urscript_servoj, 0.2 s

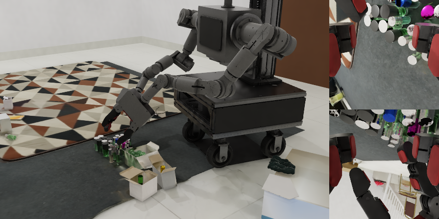R joints 105 -65 49 80 62 -22 -54, 549 -191 126, 59 61 -53, -79 57 -23, 106. L joints -115 -114 152 -54 2 45 70, 578 -146 144, 45 -51 -74, -45 59 -67, 106. Camera 941 1679 947, -32 -88 -34, -94 34 0
servoj([1.8313, -1.1339, 0.8484, 1.3889, 1.0761, -0.3913, -0.9393]) # right
rq_move(0) # right
servoj([-2.0096, -1.9851, 2.6505, -0.9406, 0.0337, 0.7936, 1.2154]) # left
rq_move(0) # left

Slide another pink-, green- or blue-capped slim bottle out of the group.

servoj([1.8369, -1.1366, 0.8439, 1.3793, 1.0879, -0.3873, -0.9526]) # right
servoj([-2.0144, -1.9891, 2.6484, -0.9304, 0.0275, 0.7907, 1.2175]) # left
